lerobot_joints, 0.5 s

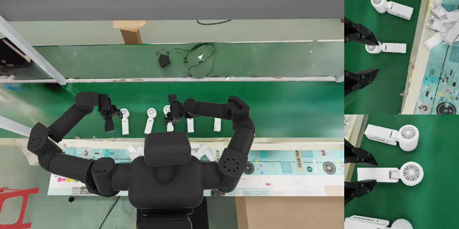R joints -70 -30 101 -96 -147 21 -56, 351 -2 25, -1 20 -98, 11 -97 -20, 37. L joints 121 107 110 -108 -29 -44 -77, 351 333 138, 2 8 -100, -19 98 7, 62. Camera -36 -31 1323, 33 1 -94, 0 -100 -1
{"right_j1.pos": -70.4, "right_j2.pos": -30.0, "right_j3.pos": 101.5, "right_j4.pos": -95.7, "right_j5.pos": -146.7, "right_j6.pos": 21.0, "right_j7.pos": -55.7, "right_grip.pos": 34, "left_j1.pos": 120.9, "left_j2.pos": 106.9, "left_j3.pos": 110.4, "left_j4.pos": -108.0, "left_j5.pos": -28.6, "left_j6.pos": -43.8, "left_j7.pos": -77.0, "left_grip.pos": 57}

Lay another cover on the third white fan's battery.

{"right_j1.pos": -70.0, "right_j2.pos": -28.8, "right_j3.pos": 101.6, "right_j4.pos": -94.8, "right_j5.pos": -146.5, "right_j6.pos": 20.9, "right_j7.pos": -55.6, "right_grip.pos": 24, "left_j1.pos": 120.8, "left_j2.pos": 106.9, "left_j3.pos": 110.4, "left_j4.pos": -108.0, "left_j5.pos": -28.6, "left_j6.pos": -43.8, "left_j7.pos": -77.0, "left_grip.pos": 58}
